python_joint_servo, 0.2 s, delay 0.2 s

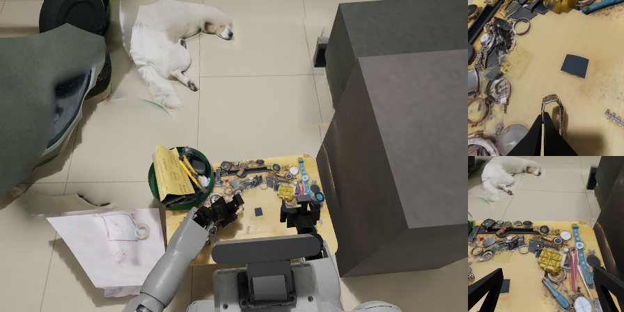R joints 28 -2 5 122 -3 -31 -4, 456 -184 216, 89 4 -46, 3 -100 -2, 89. L joints 4 24 -34 -89 -9 24 37, 503 26 52, 34 -61 -71, -91 -40 -10, 2. Camera 6 55 1504, 45 -2 -89, -8 -100 -1
right.servo_j([0.485, -0.039, 0.079, 2.133, -0.048, -0.550, -0.065])
right.gripper.move(0.089)
left.servo_j([0.076, 0.426, -0.590, -1.549, -0.153, 0.414, 0.651])
left.gripper.move(0.002)

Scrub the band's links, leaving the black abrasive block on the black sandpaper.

right.servo_j([0.431, -0.024, 0.143, 2.041, -0.038, -0.599, -0.127])
left.servo_j([-0.015, 0.457, -0.532, -1.619, -0.105, 0.252, 0.597])
left.gripper.move(0.000)
